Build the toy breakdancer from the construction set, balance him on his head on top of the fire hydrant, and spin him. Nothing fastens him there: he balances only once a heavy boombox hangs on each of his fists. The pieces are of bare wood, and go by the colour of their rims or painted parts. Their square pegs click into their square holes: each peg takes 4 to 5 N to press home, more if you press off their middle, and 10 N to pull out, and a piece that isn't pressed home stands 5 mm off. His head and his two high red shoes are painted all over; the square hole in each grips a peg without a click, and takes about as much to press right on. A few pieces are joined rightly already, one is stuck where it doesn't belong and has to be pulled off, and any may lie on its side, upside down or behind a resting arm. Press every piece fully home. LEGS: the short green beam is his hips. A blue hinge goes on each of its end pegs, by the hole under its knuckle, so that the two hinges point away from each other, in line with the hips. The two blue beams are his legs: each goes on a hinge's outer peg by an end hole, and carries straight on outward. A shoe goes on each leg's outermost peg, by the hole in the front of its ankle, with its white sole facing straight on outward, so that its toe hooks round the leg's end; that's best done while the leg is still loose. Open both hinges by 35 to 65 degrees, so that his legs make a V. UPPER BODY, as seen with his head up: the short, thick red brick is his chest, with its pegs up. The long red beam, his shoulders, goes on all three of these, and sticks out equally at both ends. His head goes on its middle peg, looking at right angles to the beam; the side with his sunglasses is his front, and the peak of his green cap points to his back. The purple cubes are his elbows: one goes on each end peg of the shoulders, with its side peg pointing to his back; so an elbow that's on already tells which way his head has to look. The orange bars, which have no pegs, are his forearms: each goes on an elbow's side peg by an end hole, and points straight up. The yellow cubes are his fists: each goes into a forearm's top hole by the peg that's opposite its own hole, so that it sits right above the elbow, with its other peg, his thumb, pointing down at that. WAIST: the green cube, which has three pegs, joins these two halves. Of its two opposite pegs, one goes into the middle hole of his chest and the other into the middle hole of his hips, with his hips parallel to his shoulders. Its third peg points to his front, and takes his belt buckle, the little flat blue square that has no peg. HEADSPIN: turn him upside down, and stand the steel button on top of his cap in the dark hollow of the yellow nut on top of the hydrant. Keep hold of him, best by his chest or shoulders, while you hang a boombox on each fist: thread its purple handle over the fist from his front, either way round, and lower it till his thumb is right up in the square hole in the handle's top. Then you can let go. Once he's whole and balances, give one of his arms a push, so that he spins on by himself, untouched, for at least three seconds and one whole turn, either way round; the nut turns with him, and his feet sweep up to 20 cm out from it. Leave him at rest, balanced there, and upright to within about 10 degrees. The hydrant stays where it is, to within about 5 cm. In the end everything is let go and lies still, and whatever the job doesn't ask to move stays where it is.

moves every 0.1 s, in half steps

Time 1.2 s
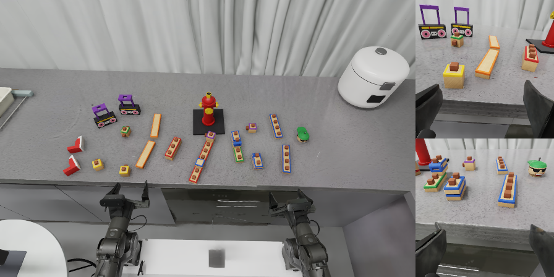C556 R573709333489531594599504511100 L436701334502525597600497499100

L513482504494506497460
L525464506487514496460
L545436518479522493472
L556410526475526491492
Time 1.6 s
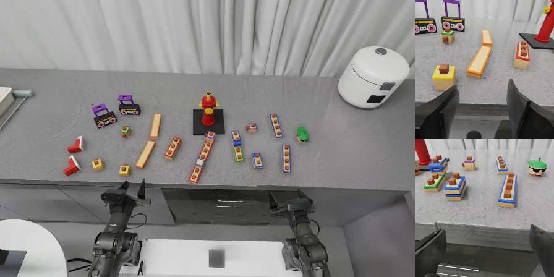C556 R573709333489531594599504511100 L440697335510535593600494492059

L569402539473526492500
L574404548472526494500
L585424557472524497500
L594440560469524499500
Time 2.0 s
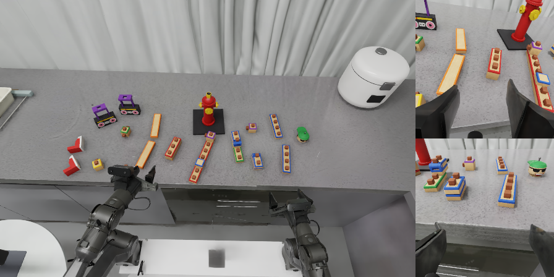C556 R573709333489531594599504511100 L452684343524550583597489479058

L601462561470520504500
L604476561470518507500
L606496556473516509500
L608508549474514511500
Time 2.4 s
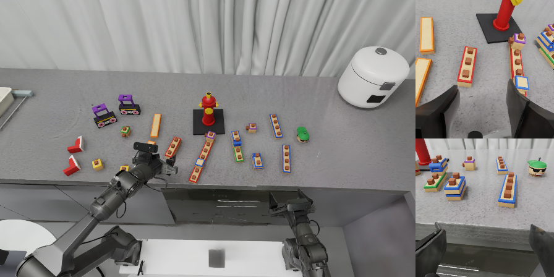C556 R573709333489531594599504511100 L470684354529567568595488471058

L608522540477514514500
L607524533480512514500
L592520523486510511500
L578514514490508510500
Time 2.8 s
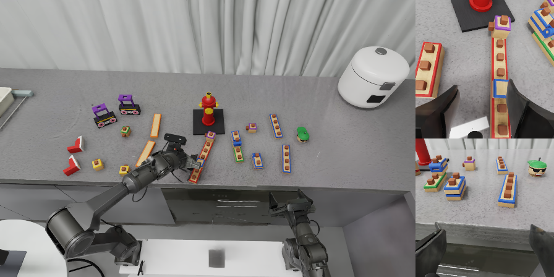C556 R573709333489531594599504511100 L488693361528578555593491465058

L556506507494506508500
L545498504498504507500
L528488501500502506500
L520482500
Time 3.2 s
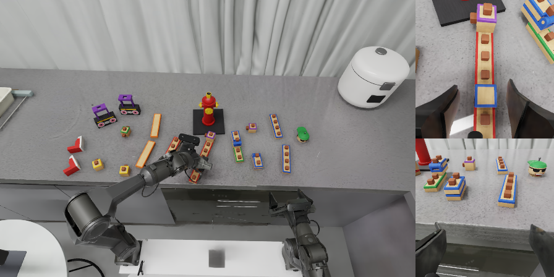C556 R573709333489531594599504511100 L496698362526582551593494463058

L510474499
L503472497504500501500
L500468497
L494466497
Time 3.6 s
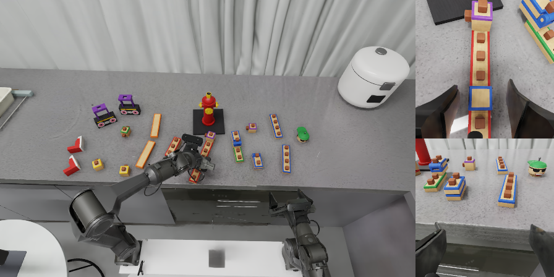C556 R573709333489531594599504511100 L498700362525583550593494463058

L494464497
L493464496506500500500
L493464496506500500500
L493464498507500499500
L493464498507500499500
L494464497507500499500
L494464497507500499500
L494464497506500500500
L494464497
L493464496506500500500
L493464496507500499500
L493464496
L493464496
L493464496
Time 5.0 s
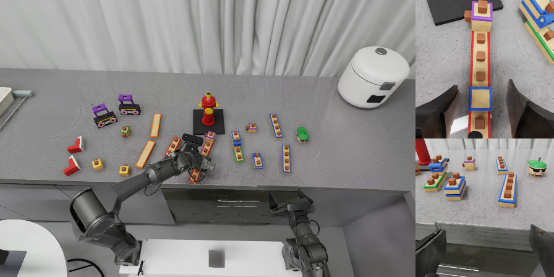C556 R573709333489531594599504511100 L498699362525583550593495463058

L493464496
L493468496
L496474499
L497484500
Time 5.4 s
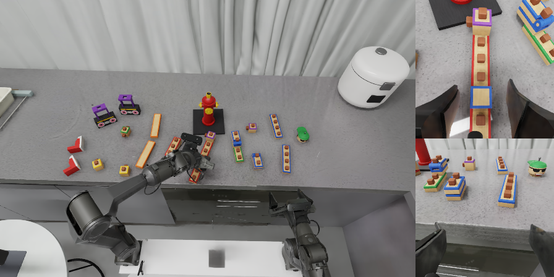C556 R573709333489531594599504511100 L497696362525582552593495463058

L499490501
L499492501
L499490501
L500490500
L500490500
L499492501
L499492501
L500508506497500503500
L503524511494498506500
L504538518491498508500
L502546520490496510500
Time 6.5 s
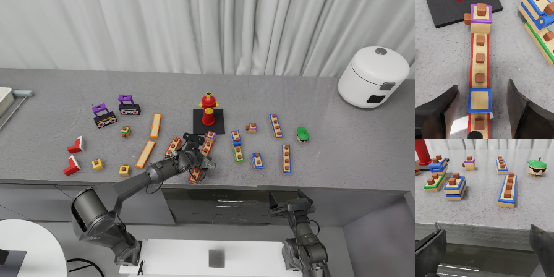C556 R573709333489531594599504511100 L498700363523584550593497463058

L501534516493498507500
L500526514494498506500
L501522516496496504500
L501520516496496504500
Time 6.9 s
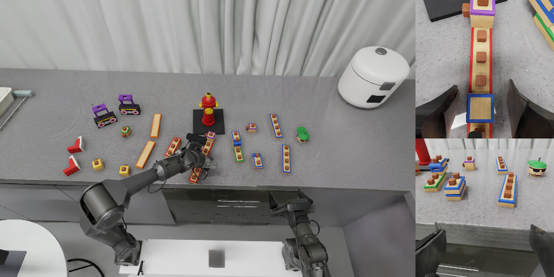C556 R573709333489531594599504511100 L499705365519586548593499464058

L500514511
L498512513497498503500
L498512513
L497512514497498503500
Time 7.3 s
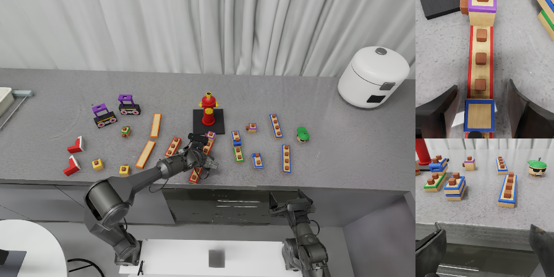C556 R573709333489531594599504511100 L500707366518587546593500464058

L498512513
L498512513497498503500
L497508508
L497502506
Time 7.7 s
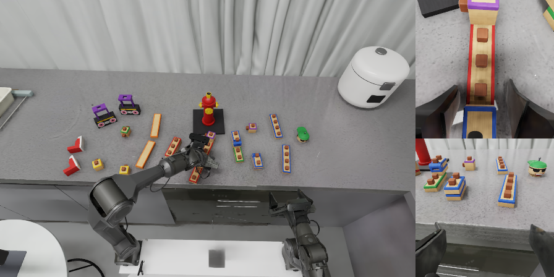C556 R573709333489531594599504511100 L500709368516588545594501465058

L496498504
L496498504
L496498504
L494500503
L494498503
L494500503
L494500503
L494498503
L494500503
L494500503
L494498503
L494498503
L494500503
L494498503
L494498503
L494498503
L494500503
L494500503
L496500501
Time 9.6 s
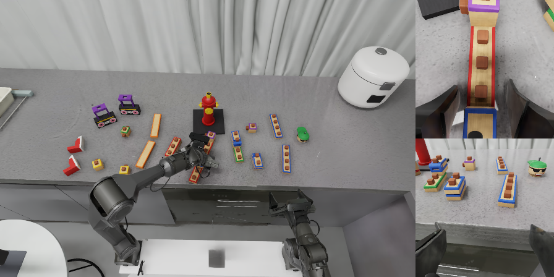C556 R573709333489531594599504511100 L500709368516587546594501465058

L497500500
hold
L496500499
L496500499
L497500500499498501460
L496500501499498501460
L494500500499498501460
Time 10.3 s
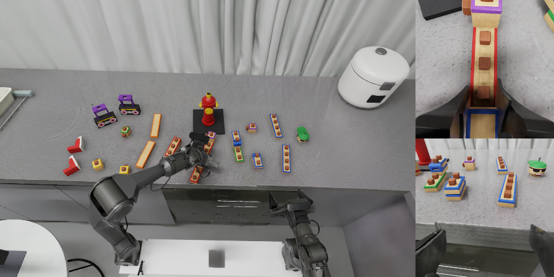C556 R573709333489531594599504511100 L500709368516587546594501465031

L494502500499498501470
L496502499499498501470
L496502499499498501470
L494502500
L494502500
L494502500
L496502499
L496502499
L496502499
L494502500
L496502499
L496502499
L496502499
L496502499
L496502499
L496502499
L496500499
L497502500
hold
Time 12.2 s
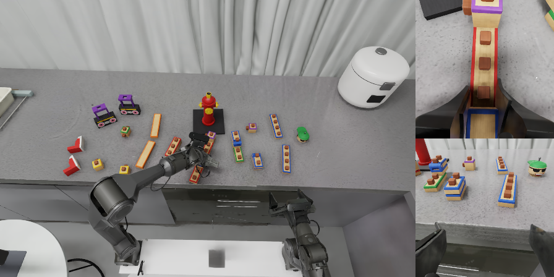C556 R573709333489531594599504511100 L500709368516588546594501465031

hold
hold
L497476500
L497452500
L473432512506502497490
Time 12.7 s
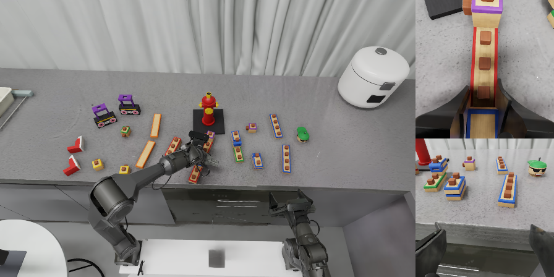C556 R573709333489531594599504511100 L499707368513589544594502467031

L449418525514506492490
L422416534523506492490
L407424536526506492490
L403440535526504495490
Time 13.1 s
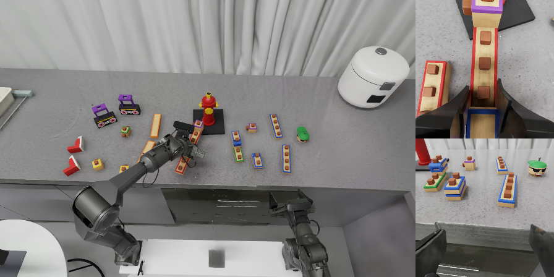C556 R573709333489531594599504511100 L485695373515585551594503466031

L403446535527502496490
L403458535518494496490
L400468538513488496490
L413482537503484494490
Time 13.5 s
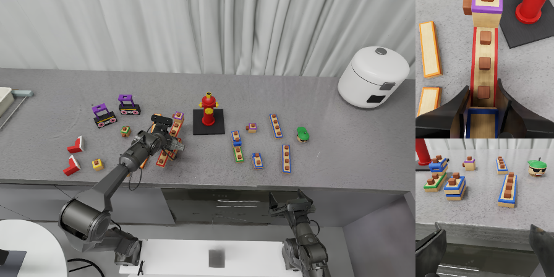C556 R573709333489531594599504511100 L466691378512582556596506472031

L424492531496482493490
L457500522496488493490
L484504518496496493490
L510506513497502494490
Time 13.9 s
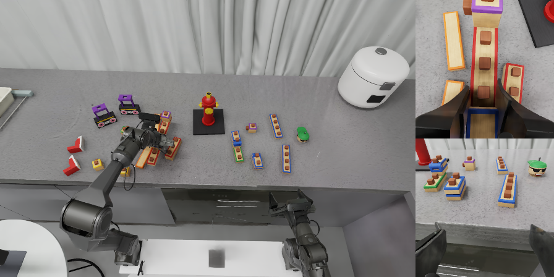C556 R573709333489531594599504511100 L457693380509585552598503479031

L521504510500506494490
L521500510503504494490
L520496509504504496490
L518494510506504494490
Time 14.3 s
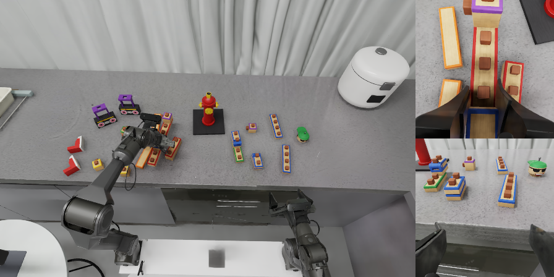C556 R573709333489531594599504511100 L458694380509586550597503478031

L518494510506504494490
L515494510506502494490
L515494510506502494490
L515494510506502494490
L515494510506502494490
L515494510506502494490
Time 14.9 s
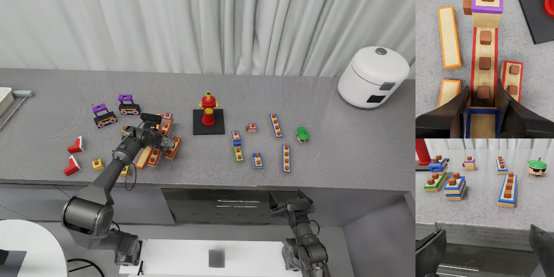C556 R573709333489531594599504511100 L458694380510586550597502477031

L515494510506502494490
L514494509504502496490
L510494507
L506496506
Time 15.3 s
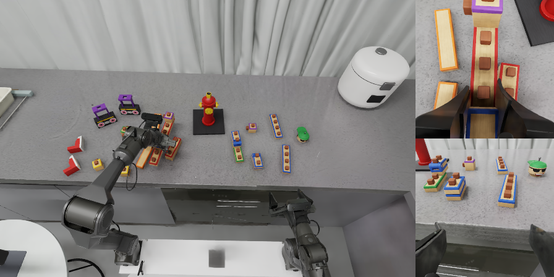C556 R573709333489531594599504511100 L459694380511585551597501477031

L504494504
L504494504
L504494504
L503494506
L503494506
L503494506
L503492506
L503492506
L503492506
L503494503
L503494503
L503496503
L503496503
L503494503
L513500499501504499490
L526504495500508500490
L524504496500506500490
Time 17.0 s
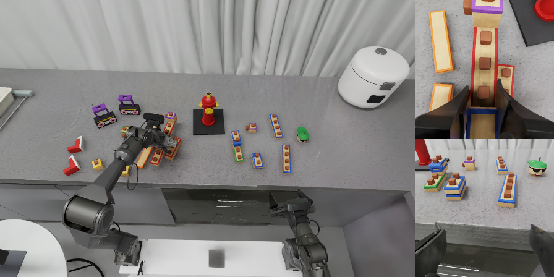C556 R573709333489531594599504511100 L462694380513585551597501474031

L523508495500506500490
L521508496500506500490
L520508495499506501490
L514508495
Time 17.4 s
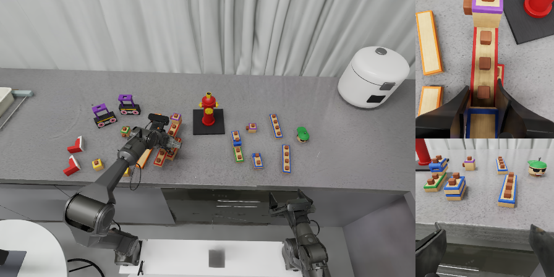C556 R573709333489531594599504511100 L466695380515585550596501470031

L511508495497504500490
L511508495
L511508495499504501490
L514508495
